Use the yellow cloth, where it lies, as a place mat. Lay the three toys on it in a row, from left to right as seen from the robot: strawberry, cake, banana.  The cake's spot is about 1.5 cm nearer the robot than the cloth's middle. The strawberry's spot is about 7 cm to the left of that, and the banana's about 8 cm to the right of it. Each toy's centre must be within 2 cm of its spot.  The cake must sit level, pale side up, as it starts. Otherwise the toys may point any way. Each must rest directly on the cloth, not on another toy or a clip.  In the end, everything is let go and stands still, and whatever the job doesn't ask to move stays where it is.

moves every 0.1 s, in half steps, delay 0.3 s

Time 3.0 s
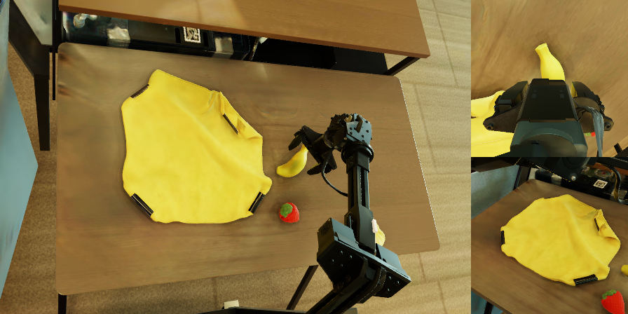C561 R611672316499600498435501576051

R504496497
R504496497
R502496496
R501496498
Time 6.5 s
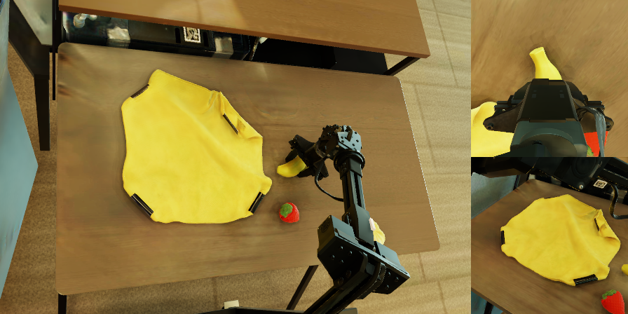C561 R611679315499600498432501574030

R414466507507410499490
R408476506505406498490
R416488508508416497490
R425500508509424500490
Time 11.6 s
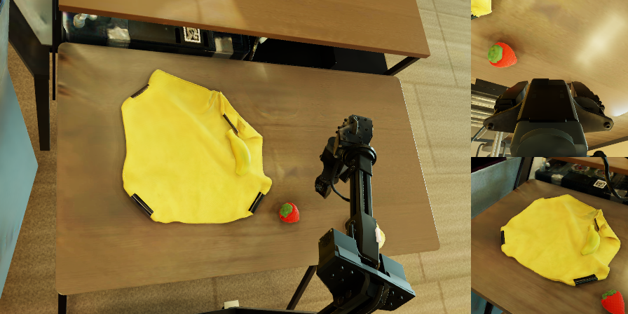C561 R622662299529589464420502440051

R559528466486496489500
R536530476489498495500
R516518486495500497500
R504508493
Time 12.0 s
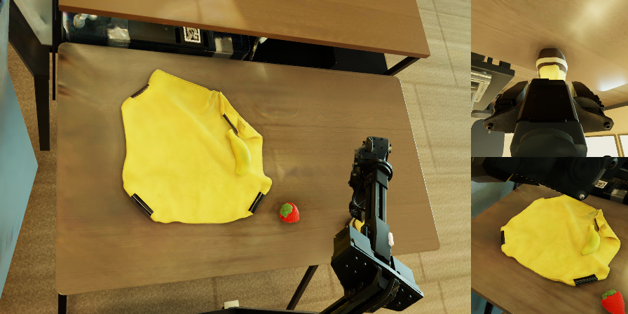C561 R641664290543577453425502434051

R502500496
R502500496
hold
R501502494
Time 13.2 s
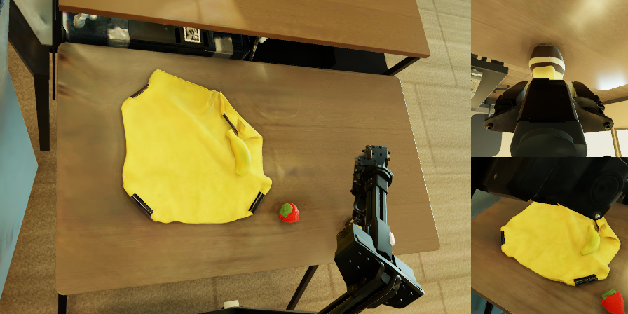C561 R645667288545575451426501433051

R524522469
R520520472
R515518478
R510512485
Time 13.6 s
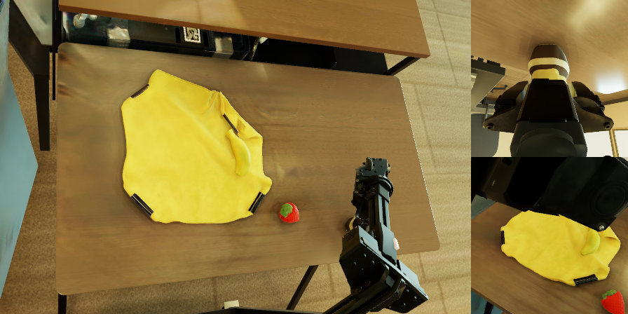C561 R648671284546575452427501432051

R504506491
R500504496498502499460
R499502497500502500460
R498500499500502500460
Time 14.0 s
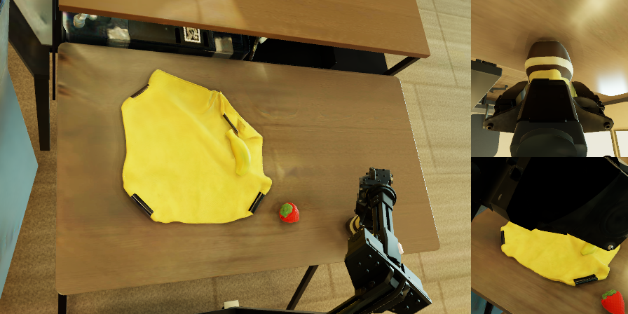C561 R651674280545575451426501432051

R498500499500502500460
R498502499500502500460
hold
hold
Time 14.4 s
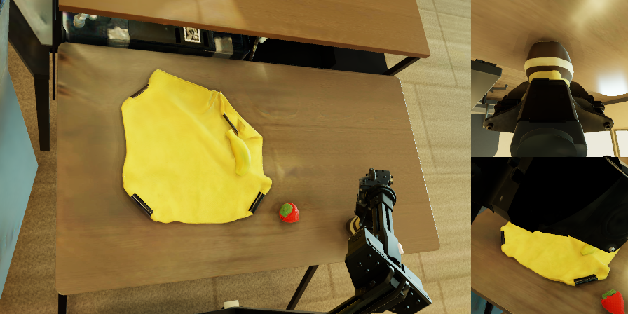C561 R652674280545575451426500432041

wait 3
R501494503
R505490504
R499476511
R493464514
R479450530
R467442544
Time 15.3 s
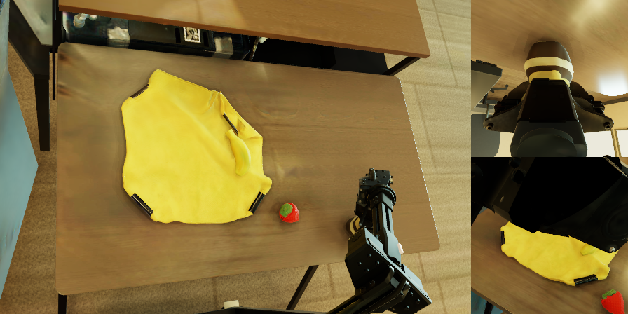C561 R652674280545574450426500433041

R448438561503494499490
R432436576505492498490
R412444584504492500490
R400450587504492500490
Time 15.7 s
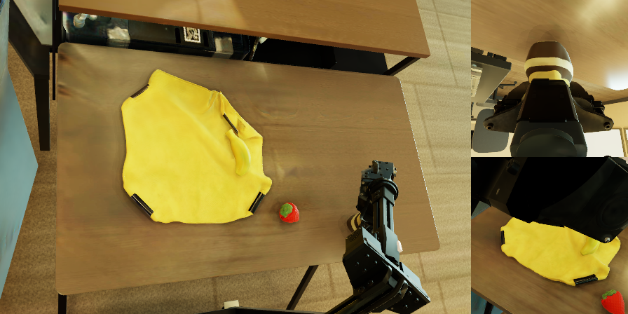C561 R648668282542573446422498437041

R383466585504490500490
R368476583505492498490
R357486575503492499490
R351492568504490500490
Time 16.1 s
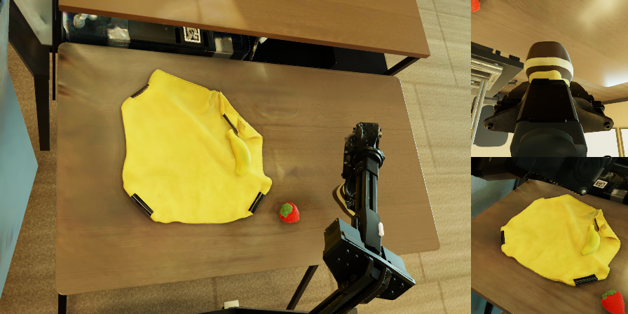C561 R632660295542573446424496435041

R348494555504490502490
R348498548502490501490
R355498538500490500490
R359500529501492503490
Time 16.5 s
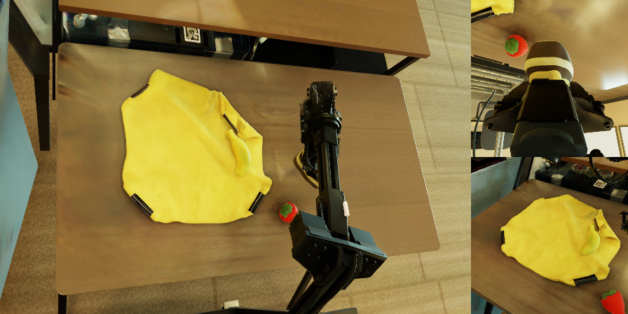C561 R607655307543574449424500435041

R371516522501492503490
R384530515500492500490
R403546508500494500490
R418556504499494502490
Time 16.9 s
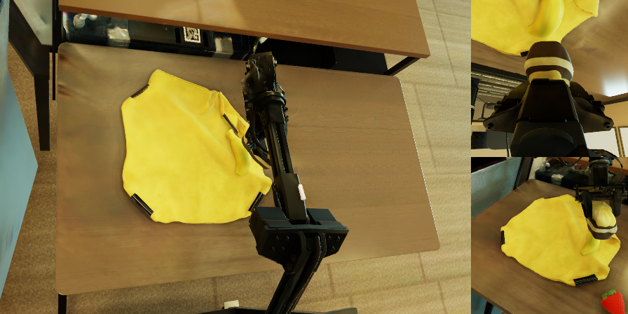C561 R581656313544575450424500434041

R443546503499494502490
R461534503
R476516504
R487504505
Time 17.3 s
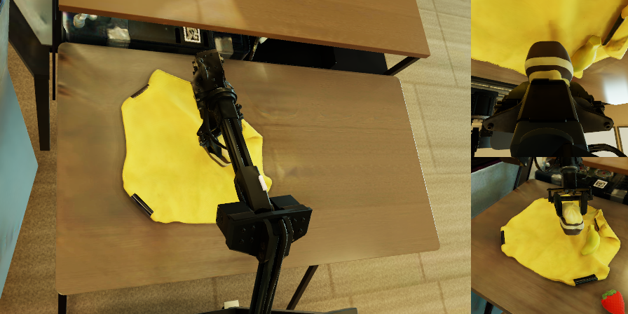C561 R566664314545574449425500434041

R488498505
R490496506
R491498505
R491498505
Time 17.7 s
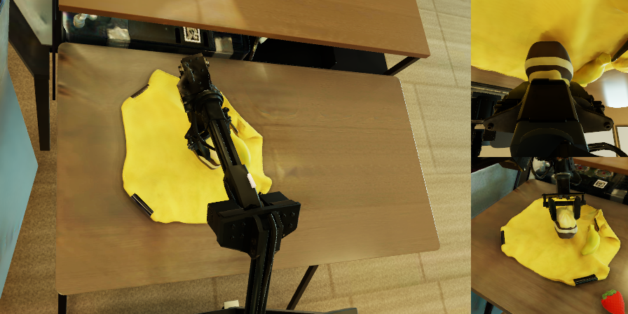C561 R562668313545572448426499433041

R492498503
R495500502
hold
hold
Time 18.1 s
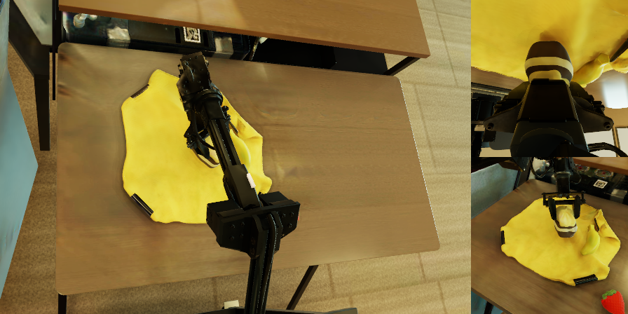C561 R562668314545573449426499433041

hold
R499508497
R501514494
R501522489
R502526487
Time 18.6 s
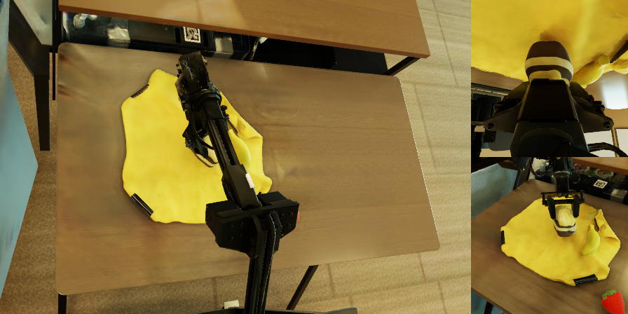C561 R561668314545574450426499433040

R502516492
R501508494
R501506494498500499514
R500504496498500499512
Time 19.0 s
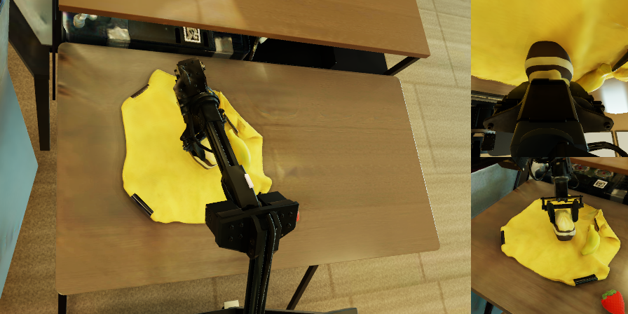C561 R561671314545575451426500432040

R501502494497500501510
R502500496
R502502496
hold
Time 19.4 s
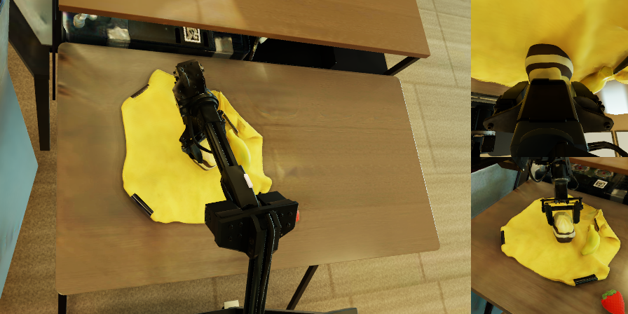C561 R561672314545575451426500432050

hold
hold
hold
hold
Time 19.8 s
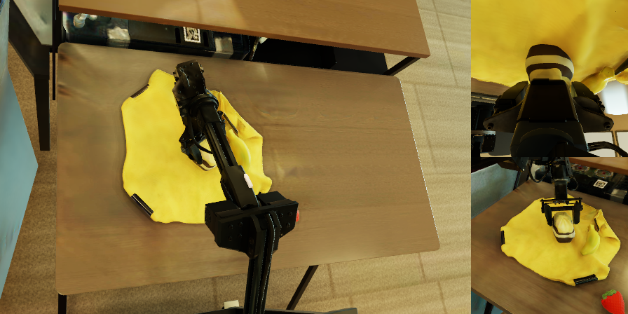C561 R561672313545575451426500432051

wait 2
R501484503
R504466506
R518440500505494503500
R537420489510490507500
R561418474517482515500
R585426463524478519500
R609450451526476524500
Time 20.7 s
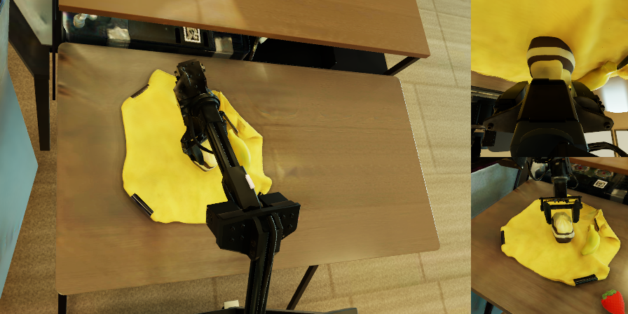C561 R562668312545574450428497431051

R621470443526474528500
R625498436524476529500
R625518436522478528500
R609536440516482526500
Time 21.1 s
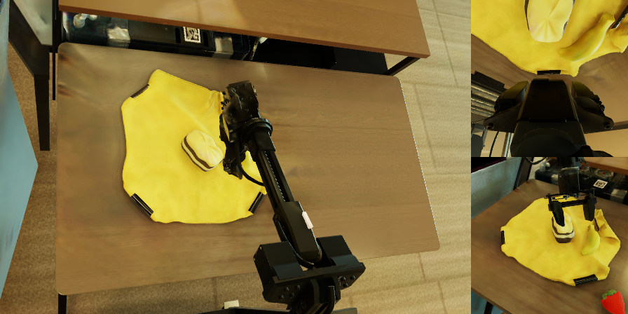C561 R576660305539587471445497417051

R601544444513488524500
R574536458507492517500
R555526469505500509500
R530512484
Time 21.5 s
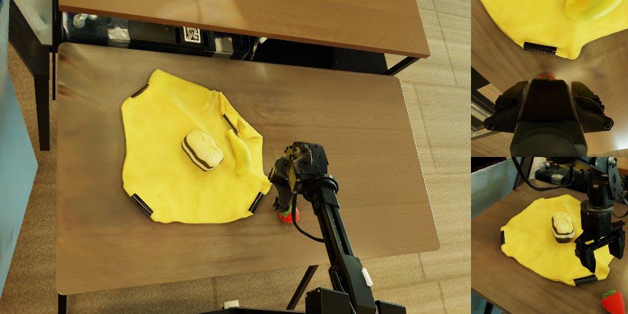C561 R596666294522597490465498406051

R513504491
R508500497
R505498498
R504500500
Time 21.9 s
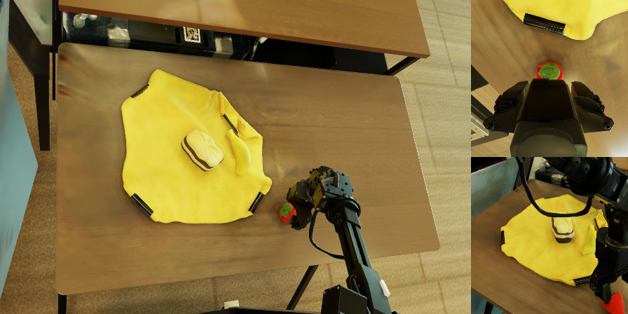C561 R604670290516598493467499406051

R504498500
hold
hold
hold
hold
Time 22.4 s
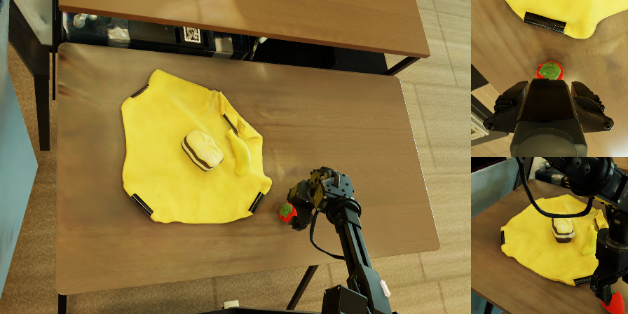C561 R604670290516598493467499405051

hold
R502510501
R499520502
R500534500
R500546496
R499548493
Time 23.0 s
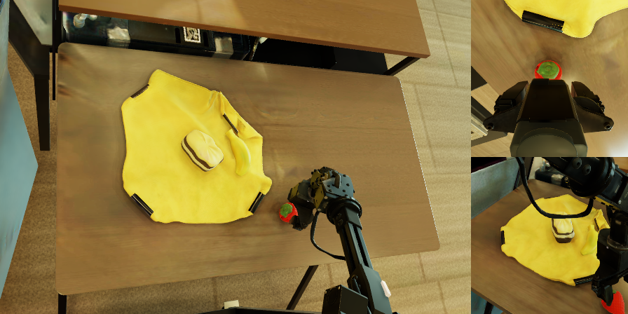C561 R605670290517598495468501405051

R499540493
R498526495
R498516495
R500508496496500498460
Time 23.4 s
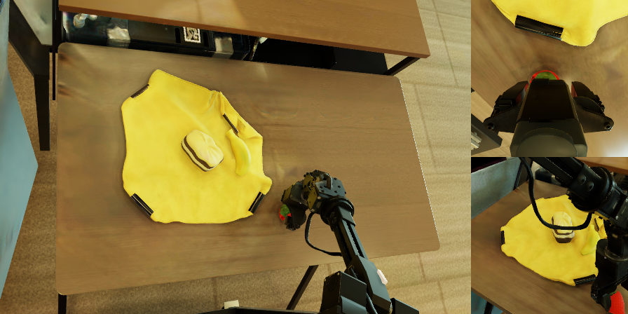C561 R605677291516599497469502405051

R500506496496500498460
R500506496497502501463
R500506496497502501464
R498506495498500499464
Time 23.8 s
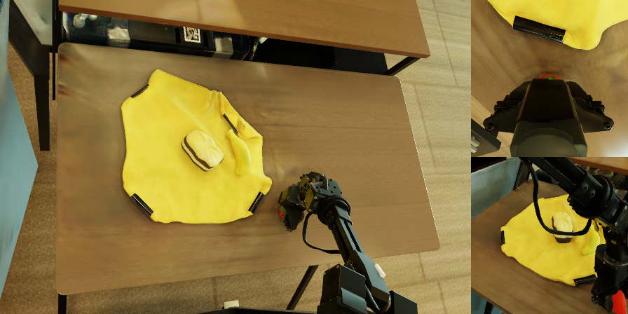C561 R605679291516599496470501405037

R499504497
R499504497
R499504497
hold
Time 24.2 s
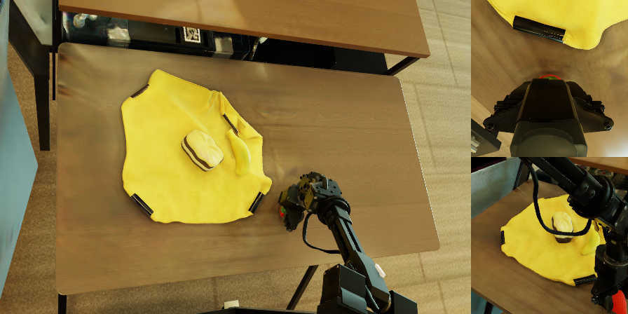C561 R605679291516599496469501405037

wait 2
R498484504
R500468509
R487438514
R472408520
R448400537508498497490
R424402547510498498490
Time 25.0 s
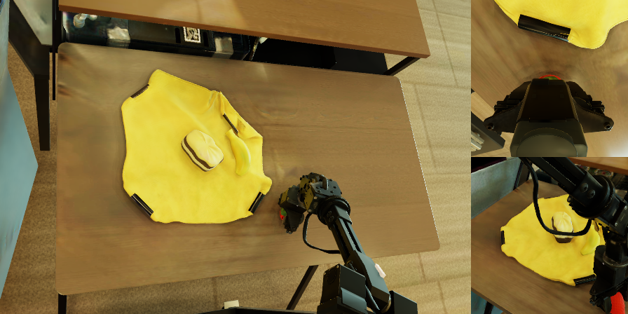C561 R605678289516598491468496405037

R394434553509494500490
R379460557511492501490
R361476557508492502490
R354484558506492501490
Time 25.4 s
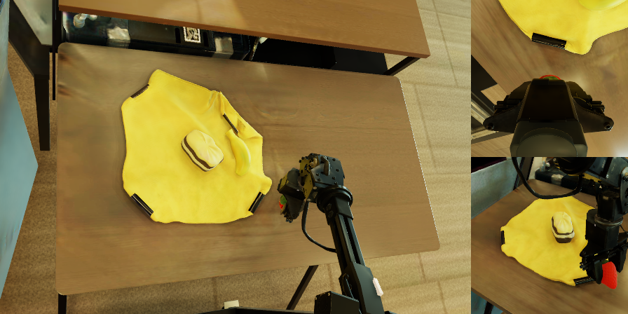C561 R595665293516598489466495406037

R353488555504490502490
R356494550501490503490
R368498542501490503490
R381502538501492503490
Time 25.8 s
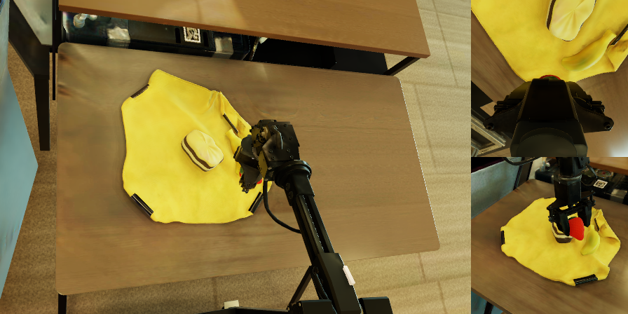C561 R572659303517598494465501406037

R405524527501494503490
R425542521
R454552511
R474556507
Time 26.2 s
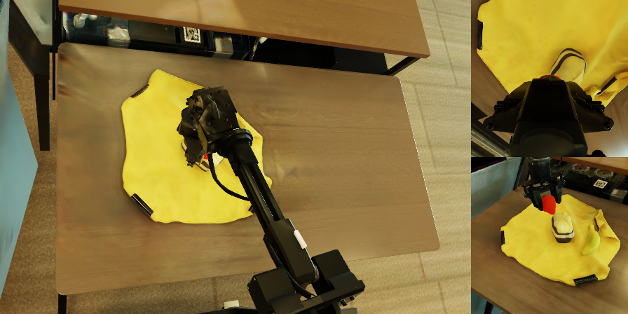C561 R550661311518598494467500406037

R486542502
R491530500
R491512500
R491498500
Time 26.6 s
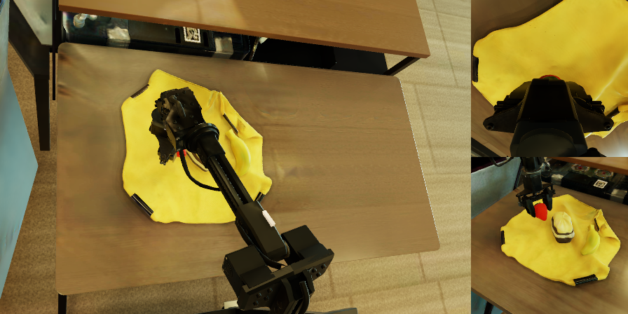C561 R543671313517598495469500405037

R490494502
R490494502
R492492503
R490494502
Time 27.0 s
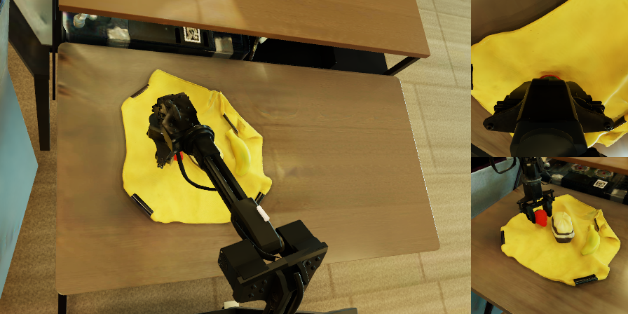C561 R543675313518598494469500405037

R493494501
R495494502
R496494503
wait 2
R499504502
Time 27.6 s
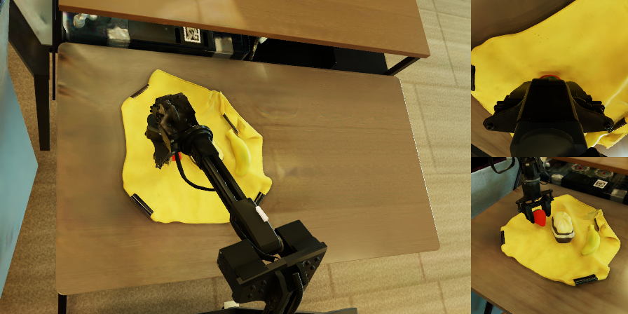C561 R542675313517598494469499405037

R499512502
R497518501
R498524499
R500522496
R500516496
R502510496498500499515
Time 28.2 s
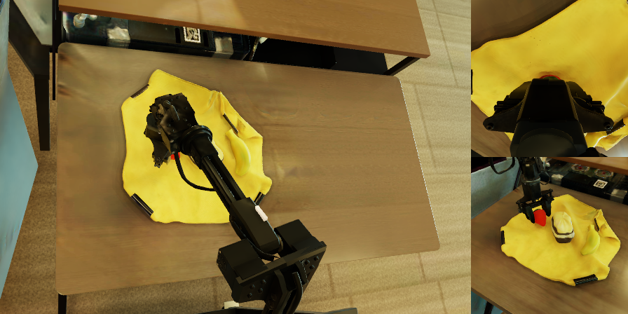C561 R542676314516599496469501405037

R502506496498500499515
R502506496498500499512
R502506496
R502506496
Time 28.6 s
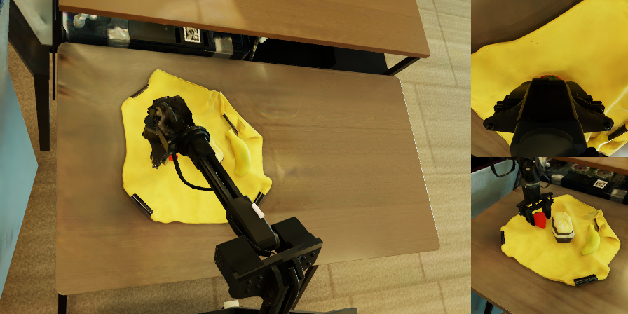C561 R541678314516599496469501405044

R501504498
hold
hold
hold
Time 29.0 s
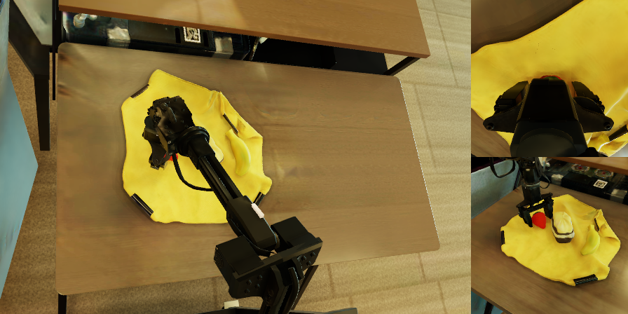C561 R541678313516599495469501405050

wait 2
R498488504
R496474509
R495452506
R495430506
R497420505
R496412507
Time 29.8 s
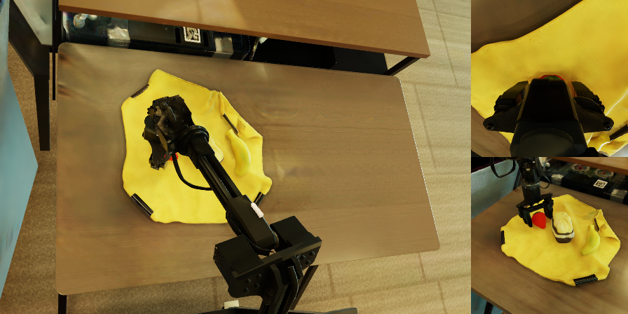C561 R542678313517598493468499405050

R496428507505498503500
R497448505
R497468505
R496480505
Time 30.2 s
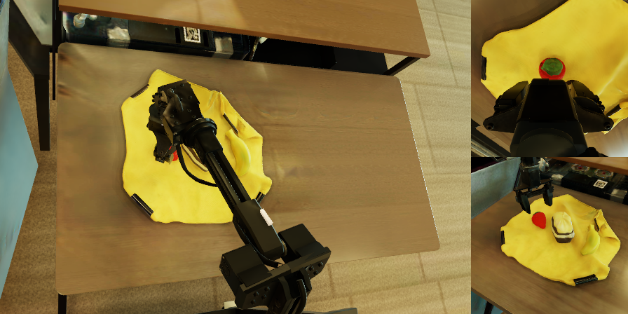C561 R542666313518598491466498406050

R496486503
R499486502
R499486502
R496486503
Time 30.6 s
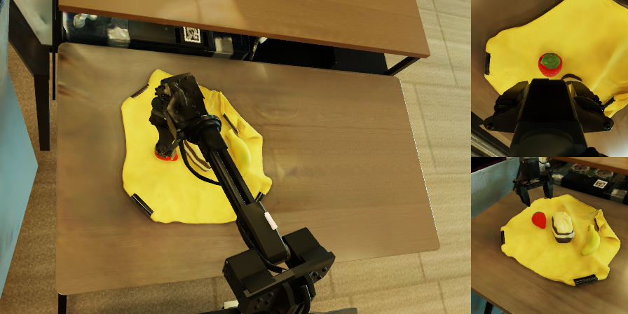C561 R541663314518598492466499406050

R499490502
R499494502
hold
hold
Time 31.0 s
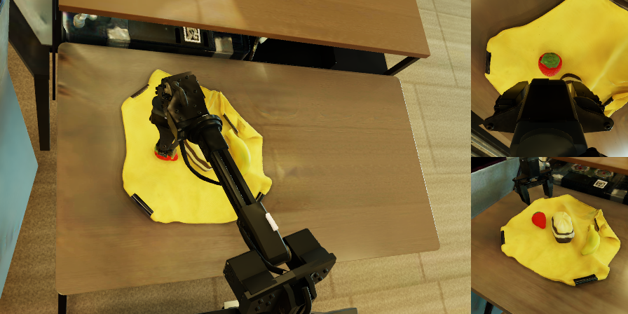C561 R541662314518598493466499406050

hold
hold
hold
hold
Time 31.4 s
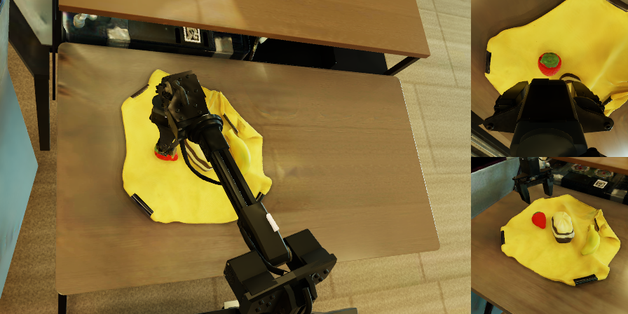C561 R541661314517598493467499406050

hold
hold
hold
hold
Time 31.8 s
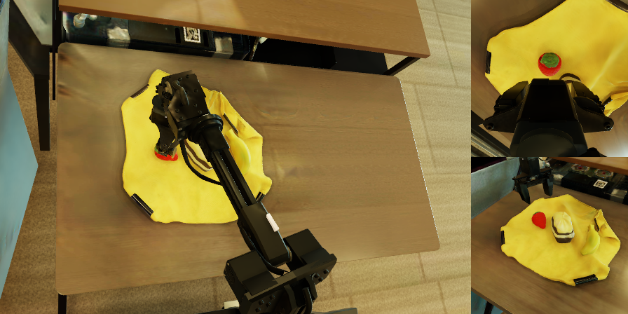C561 R541661314517598493467499406050

hold
hold
hold
hold
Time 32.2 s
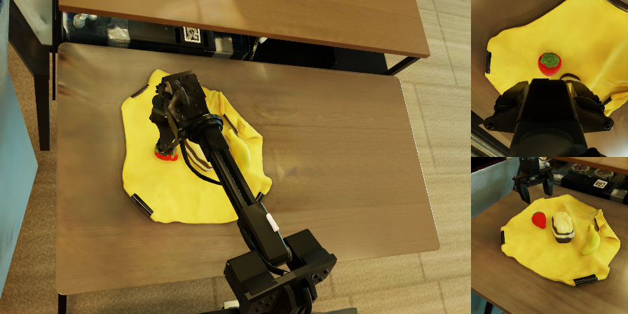C561 R541661314517598493467499406050

done
